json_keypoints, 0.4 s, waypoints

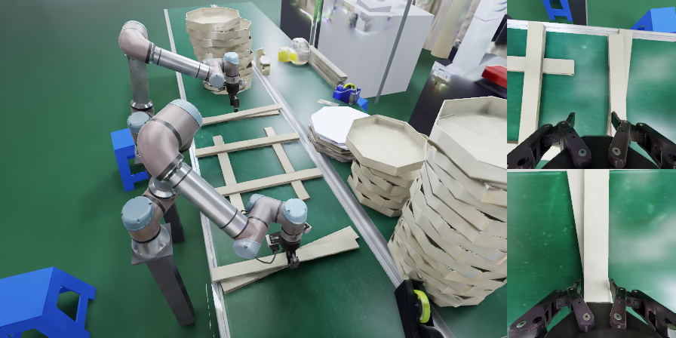R 518 -546 30, 0 0 -100, 4 100 0, 64. L 528 406 138, -1 0 -100, -6 100 0, 75. Camera 246 -1043 1047, 19 69 -69, 96 -27 -1
{"right": {"points": [517.7, -545.6, 149.8, 515.8, -587.4, 29.9, 519.3, -503.9, 29.8]}, "left": {"points": [528.8, 406.4, 258.4, 525.4, 453.8, 138.3, 530.8, 358.6, 138.4]}}

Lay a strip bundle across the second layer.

{"right": {"points": [517.8, -544.7, 156.6, 517.1, -556.4, 36.6, 518.1, -533.3, 36.6]}, "left": {"points": [515.8, 500.5, 281.1, 511.2, 548.6, 161.1, 519.1, 452.1, 161.2]}}
